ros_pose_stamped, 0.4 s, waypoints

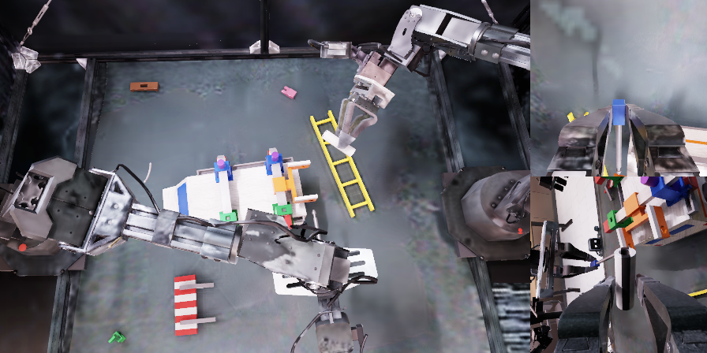R 90 -119 215, -65 56 -52, 57 -9 -81, 17. L -121 -84 142, 4 -18 -98, -11 98 -18, 12. Camera -188 29 822, 34 -2 -94, -3 -100 1
right_pose: {position: {x: 0.0896, y: -0.1186, z: 0.2146}, orientation: {x: -0.726, y: -0.481, z: 0.130, w: 0.474}}
right_gripper: {position: 0.0168}
left_pose: {position: {x: -0.1205, y: -0.0840, z: 0.1421}, orientation: {x: -0.059, y: 0.994, z: -0.091, w: 0.014}}
left_gripper: {position: 0.0124}

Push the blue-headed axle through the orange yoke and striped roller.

right_pose: {position: {x: 0.0565, y: -0.1305, z: 0.1641}, orientation: {x: -0.763, y: -0.251, z: 0.109, w: 0.585}}
right_gripper: {position: 0.0000}
left_pose: {position: {x: -0.1206, y: -0.0840, z: 0.1421}, orientation: {x: -0.059, y: 0.994, z: -0.091, w: 0.014}}
left_gripper: {position: 0.0000}
